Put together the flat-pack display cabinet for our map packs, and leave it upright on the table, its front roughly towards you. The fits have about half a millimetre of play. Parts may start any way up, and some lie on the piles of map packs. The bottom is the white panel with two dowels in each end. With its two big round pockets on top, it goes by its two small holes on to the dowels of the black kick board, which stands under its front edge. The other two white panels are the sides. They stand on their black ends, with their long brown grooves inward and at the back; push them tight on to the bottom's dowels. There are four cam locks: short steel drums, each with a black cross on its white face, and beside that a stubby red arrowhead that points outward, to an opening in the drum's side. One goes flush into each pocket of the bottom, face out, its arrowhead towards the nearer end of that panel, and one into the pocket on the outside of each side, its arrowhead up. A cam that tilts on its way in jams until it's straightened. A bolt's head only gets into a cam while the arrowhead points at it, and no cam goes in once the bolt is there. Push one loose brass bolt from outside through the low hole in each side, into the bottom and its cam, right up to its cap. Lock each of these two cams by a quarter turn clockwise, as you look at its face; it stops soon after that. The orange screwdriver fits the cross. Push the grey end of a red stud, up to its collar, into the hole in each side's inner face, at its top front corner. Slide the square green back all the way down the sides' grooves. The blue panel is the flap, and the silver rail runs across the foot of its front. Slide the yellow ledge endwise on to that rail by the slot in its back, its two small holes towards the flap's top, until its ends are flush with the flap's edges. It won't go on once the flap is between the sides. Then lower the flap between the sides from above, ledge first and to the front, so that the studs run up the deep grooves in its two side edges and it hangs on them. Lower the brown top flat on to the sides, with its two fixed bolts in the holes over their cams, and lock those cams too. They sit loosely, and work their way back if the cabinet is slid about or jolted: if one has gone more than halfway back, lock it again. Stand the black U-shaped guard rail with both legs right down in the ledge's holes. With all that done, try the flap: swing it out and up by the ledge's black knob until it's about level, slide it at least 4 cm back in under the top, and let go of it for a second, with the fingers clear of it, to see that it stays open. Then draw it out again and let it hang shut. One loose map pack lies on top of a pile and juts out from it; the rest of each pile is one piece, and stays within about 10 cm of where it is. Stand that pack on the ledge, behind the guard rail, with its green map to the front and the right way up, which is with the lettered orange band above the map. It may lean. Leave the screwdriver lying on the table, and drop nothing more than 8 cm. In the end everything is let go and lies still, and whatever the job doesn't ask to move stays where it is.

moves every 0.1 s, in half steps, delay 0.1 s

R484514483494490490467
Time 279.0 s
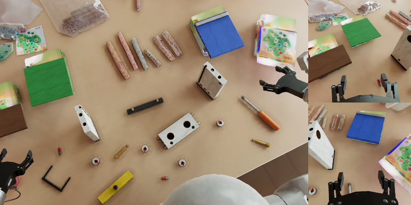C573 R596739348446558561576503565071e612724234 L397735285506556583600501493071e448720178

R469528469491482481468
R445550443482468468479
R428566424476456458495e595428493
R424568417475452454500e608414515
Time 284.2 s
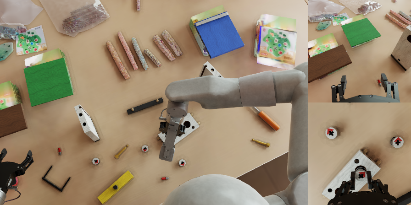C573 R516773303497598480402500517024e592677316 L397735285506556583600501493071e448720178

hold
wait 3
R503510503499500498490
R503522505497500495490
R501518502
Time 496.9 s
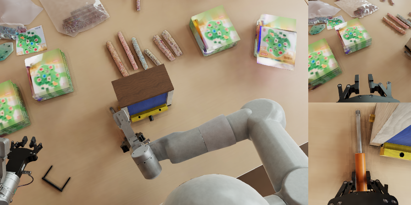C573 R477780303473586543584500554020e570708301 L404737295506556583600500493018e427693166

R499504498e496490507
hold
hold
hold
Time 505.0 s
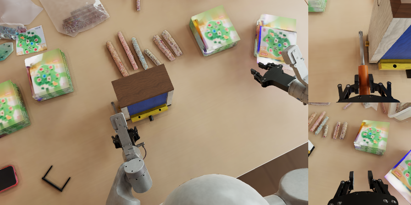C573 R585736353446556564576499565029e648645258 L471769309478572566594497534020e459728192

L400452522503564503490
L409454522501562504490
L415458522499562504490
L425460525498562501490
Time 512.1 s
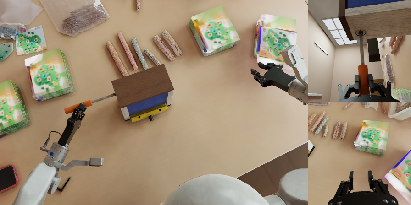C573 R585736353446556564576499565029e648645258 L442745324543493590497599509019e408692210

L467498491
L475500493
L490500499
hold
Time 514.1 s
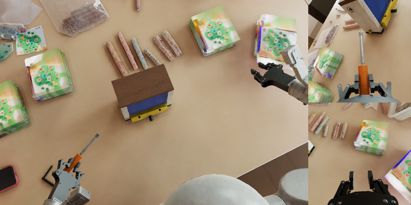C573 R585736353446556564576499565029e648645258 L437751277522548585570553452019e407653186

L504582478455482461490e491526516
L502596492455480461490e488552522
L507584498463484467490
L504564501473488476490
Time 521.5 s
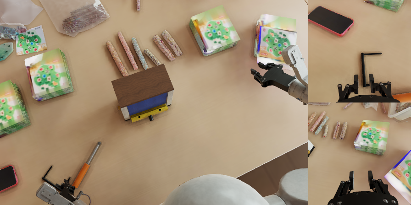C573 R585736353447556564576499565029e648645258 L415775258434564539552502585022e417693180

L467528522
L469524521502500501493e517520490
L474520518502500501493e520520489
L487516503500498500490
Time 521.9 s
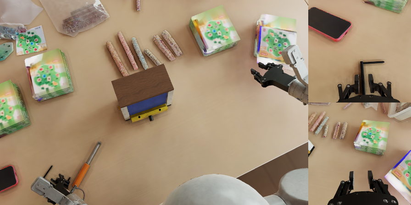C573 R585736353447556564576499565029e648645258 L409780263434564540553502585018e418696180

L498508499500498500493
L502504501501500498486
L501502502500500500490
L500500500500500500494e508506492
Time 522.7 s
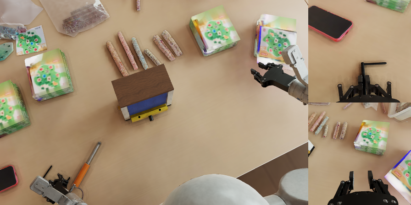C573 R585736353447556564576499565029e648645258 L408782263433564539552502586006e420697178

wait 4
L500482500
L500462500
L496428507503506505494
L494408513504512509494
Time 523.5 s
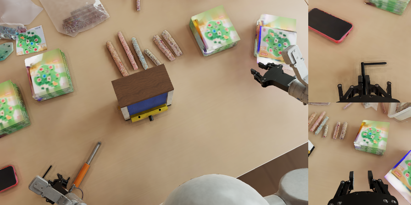C573 R585736353447556564576499565029e648645258 L408777263434564539552502585006e419694178

L496402524509526521494e474434491
L497402534512538530494e477430494
L529432529509540534494
L556448536510542538494
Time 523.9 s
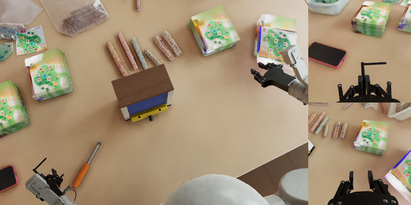C573 R585736353447556564576499565029e648645258 L408757269434548558569507572006e414684177

L600476536507544541494
L625488543507546550494e580590452
L630500540506542545494e589590456
L620508531505536541494
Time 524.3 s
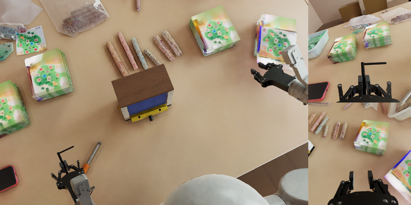C573 R585736353447556564576499565029e648645258 L430749279447521582583531546006e423694172

L621506536507538543494
L624504541507540543494e548552505
L623502542507540543494e543546508
L618502539507538543494
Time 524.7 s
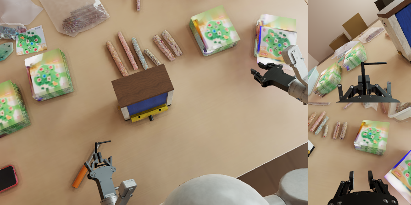C573 R585736353447556564576499565029e648645258 L457750287470503595579557523006e434706172

L621500542509540544494
L623498542509542544494
L625498549509544548494
L626498556511546551494e505534555
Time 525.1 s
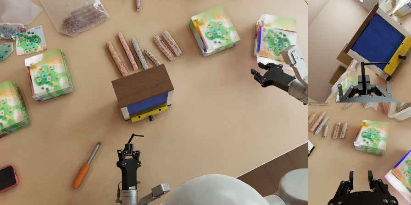C573 R585736353447556564576499565029e648645258 L484751295502493600559581504006e437714179

L598500565511542549494e497530562
L568504571512536547494
L525508584512532547494
L495510592512528545494
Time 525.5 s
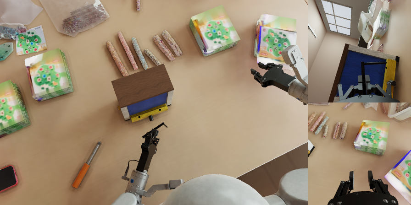C573 R585736353447556564576499565029e648645258 L503753308535494594526597497006e435719192

L478510587513522541494
L475510576511520534494
L486504544507510519494
L494496515503502505494
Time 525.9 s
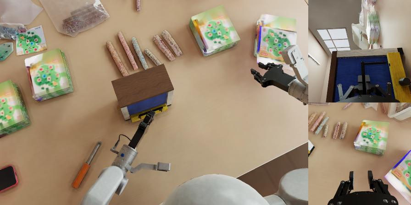C573 R585736353447556564576499565029e648645258 L499756323550498587499600502006e431719205

L502496499
L502496501
hold
hold
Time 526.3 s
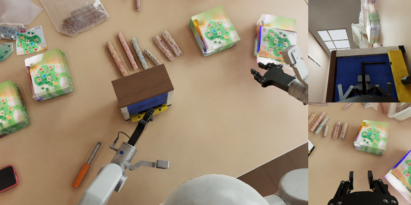C573 R585736353447556564576499565029e648645258 L499756324550499586498600503006e430719207

L498506499
L497514497498498501494
L496514499
L501508498
L502508501
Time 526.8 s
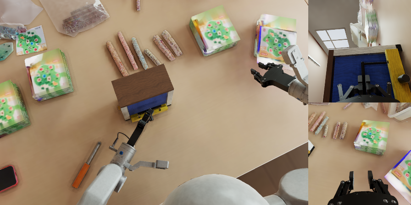C573 R585736353447556564576499565029e648645258 L499757324550500587498600502006e431719207

L502508501
L502508501
L502508499
L502504501
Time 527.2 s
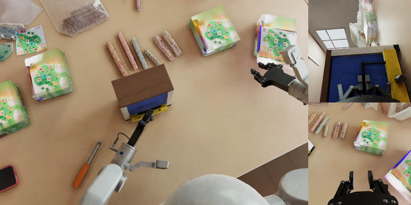C573 R585736353447556564576499565029e648645258 L499759324550500587498600501006e431720207

hold
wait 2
L500510500
L500516500
L500520500
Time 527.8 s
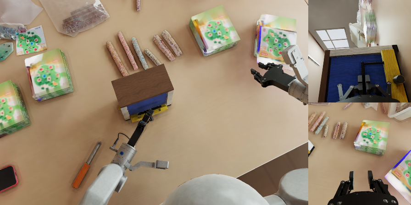C573 R585736353447556564576499565029e648645258 L499760324550500587498600501006e432720207

L500520500
L502512501
hold
hold
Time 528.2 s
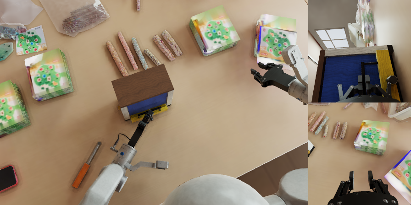C573 R585736353447556564576499565029e648645258 L499763324550499587498600502006e433721208

hold
L500502500500502500514
L500502500500502500510
L500500500500500500507
hold
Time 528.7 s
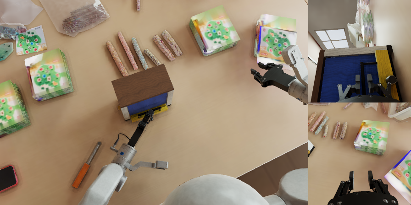C573 R585736353447556564576499565029e648645258 L499763324550500587498600502015e433721208

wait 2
L493498488
L485500473
L478504467
L478502469
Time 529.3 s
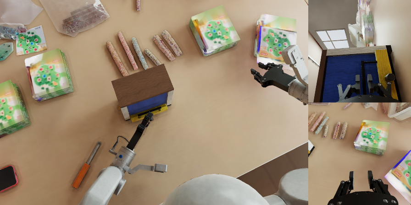C573 R585736353447556564576499565029e648645258 L498763321551499586498600502015e432720206

L484500483
L491500495
L496498501
L496498501
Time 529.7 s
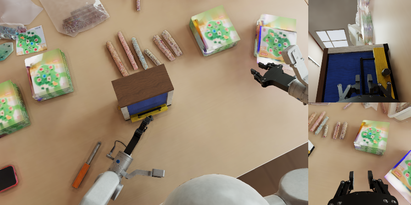C573 R585736353447556564576499565029e648645258 L496763317551500586498600502015e430719204

L494498500
L493500502
L496500501
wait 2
R474490497500498500471 L507500475496498515513
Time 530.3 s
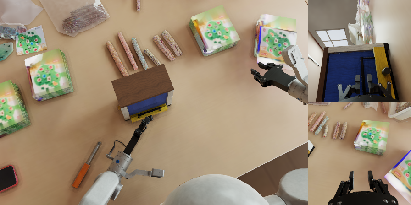C573 R585736353447556564576499565029e648645258 L495763318550500586498600502015e429718203

R447480496500494500471 L516500450491496531513
R410464494499488502483 L527500426485494546508
R390454494500484500500 L529502417480492559500
R377450493502482501500 L516514465480494559500
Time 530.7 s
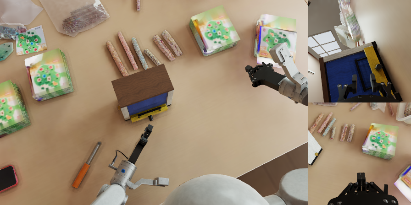C573 R573732352444557560573500569000e648648260 L497764308542521588469595493028e425714198

R375452492501484502500 L501530519482494557500
R376460490501484502500 L489526553489494547500
R374466490501482502500 L493520554490496535500
R372478489501482502500 L495512534495498519500
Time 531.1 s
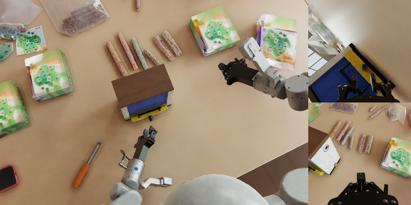C573 R549725350438558553565499576000e647657267 L496771310524546585436574479028e425714202

R370484491501484504500 L505498512
R370496489501484504500 L504502499
R370504489501482502500
R370512489499482502500e424606570
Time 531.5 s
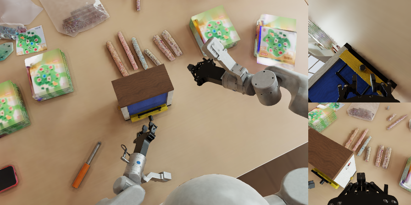C573 R524724349432557546556499583000e640673282 L496772313522548585433570477028e427716205

R368516488499484502500e412604563
R392520485497488503500
R414512487498488501500
R455502498499494502500
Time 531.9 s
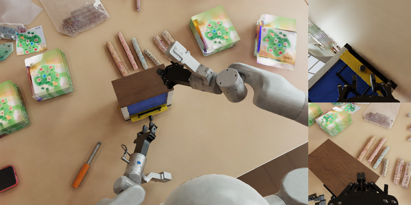C573 R502728347428558539547499588000e626689293 L496772313522548585433570477028e427716205

R482498497
hold
hold
hold
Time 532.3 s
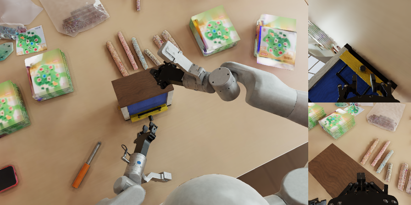C573 R498727346427557537546500589000e622692295 L496772313522548585432570477028e427717206

hold
R500520500 L504508516
R501542498 L508518531
R503542497 L511520543
R501530496 L510520544
R500514500 L505510528501500498480
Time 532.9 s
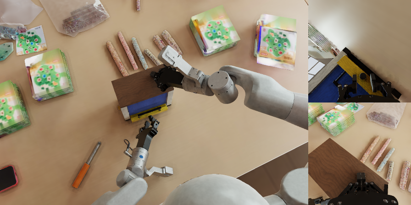C573 R498733347427557538546499589000e622693294 L498776319522549585432570477028e430719209

R501508498 L499500510501500498480
R501508498 L495498503500500500488
R501508498 L497498503502500501494
R503508497 L495498503502498501494
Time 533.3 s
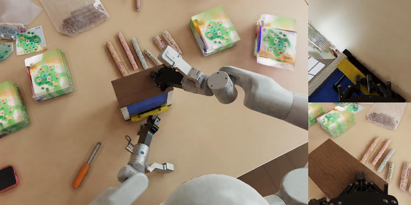C573 R498733347426556538545500589000e622693294 L499777321523549584432570478014e431720211

R503508497 L496498501500498500495
R502508499
R502506499
R502506499
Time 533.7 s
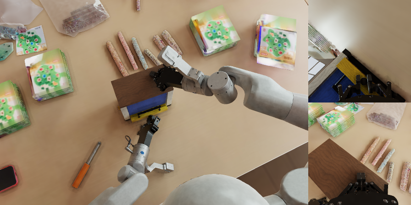C573 R498733347426556538545500589000e622693294 L498777321522549585433570477014e431720211

R502508499
R502508499
R502506499
R502506499
R502508499
R502508499
R502508499
R502508499
R502506499
R503506497
R502508499 L504498493492500498490
R502508499 L507494483485500494490
R502508499 L515486469476502489490
R502506499 L519482460468502487490
R502506499 L520474458464502488490
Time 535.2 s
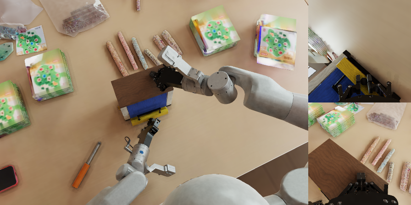C573 R498733347426556538545500589000e622693294 L499775317524559577437570467014e430719211

R502508499 L520470458462502487490
R502508499 L519466460463502485490
R502506499 L518464464464502486490
R502506499 L517460467464502486490
